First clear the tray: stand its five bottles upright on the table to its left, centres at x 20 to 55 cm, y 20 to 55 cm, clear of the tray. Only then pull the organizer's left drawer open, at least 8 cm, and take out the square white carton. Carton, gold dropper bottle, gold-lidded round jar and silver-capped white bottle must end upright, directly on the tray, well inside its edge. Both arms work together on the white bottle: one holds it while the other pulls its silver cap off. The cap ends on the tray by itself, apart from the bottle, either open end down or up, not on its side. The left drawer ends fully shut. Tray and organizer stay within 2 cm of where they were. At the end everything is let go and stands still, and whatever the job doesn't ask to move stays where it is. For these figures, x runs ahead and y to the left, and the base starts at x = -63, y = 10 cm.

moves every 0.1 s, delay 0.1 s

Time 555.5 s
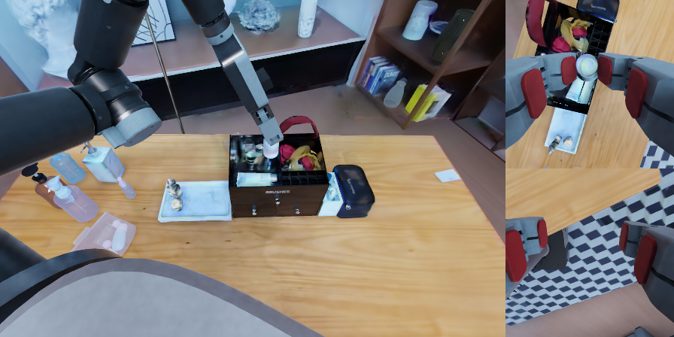C552 R634627256501600497587498451104e641573227 L510603358537592511527501404025e436555340 E527552

L501502498499501499500e499503500
L502508491495501498500e499509500
L504516482490502497500e500517499
L506522473485503496500e500526497
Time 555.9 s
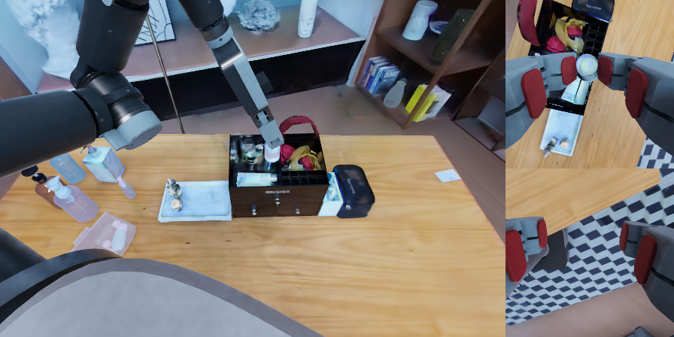C552 R634627256501600497587498451105e641573227 L511605355539592506525495403025e436558339 E527552

L507525466481502494500e499533495
L508527460478502492500e497541493
L508526457476502490500e495545489
L506523456473500489500e494549484
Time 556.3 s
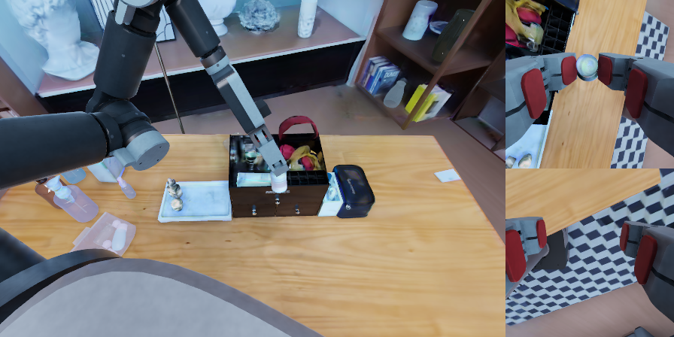C552 R634627256501600497587498451105e641573227 L514616340548585477519465408025e435573337 E527552

L505520457471498488500e493550478
L504518459471496487500e491551472
L501514465472493486500e488551467
L497512471473490486500e487548462
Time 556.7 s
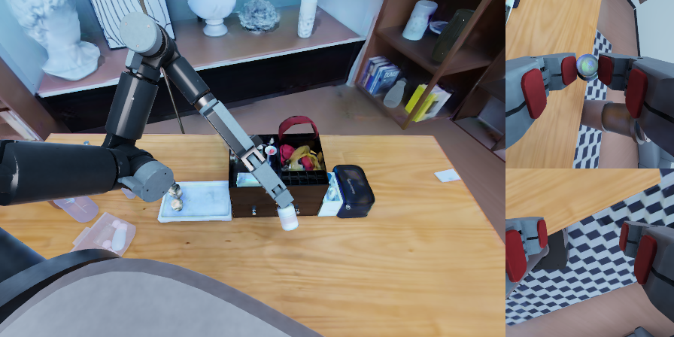C552 R634627256501600497587498451104e641573227 L516624322564557449511427432025e432594326 E527552

L495512479474488487500e487542458
L492512486475486488500e486536457
L487514491478485490500e486531456
L484517496480483492500e486525455
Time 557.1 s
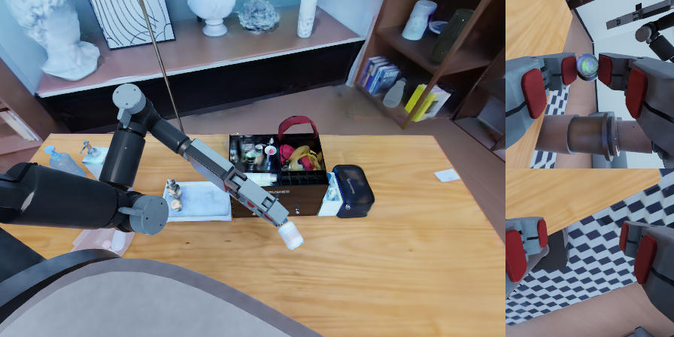C552 R630627257501600497587498451105e637574228 L510629315582523447504406465025e423612311 E527552

L482517498482483494500e488520457
L480518499486485495500e489514461
L481518500489486497500e490510467
L483515501490488499500e492507472
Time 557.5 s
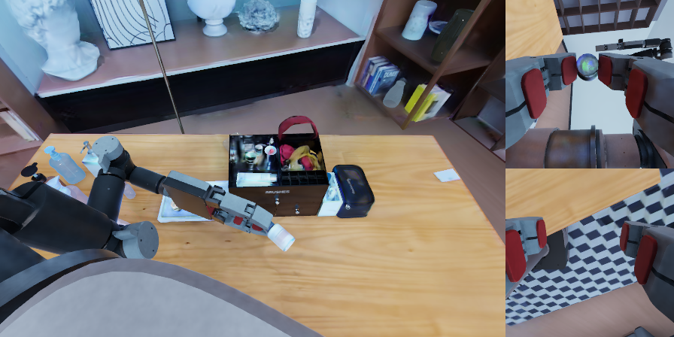C552 R630627257501600497587498451105e637574228 L503636314594503465500401489025e417620294 E527552

L487511501493491499500e494504480
L492507500497495499500e497502489
L497503499e499501496
hold
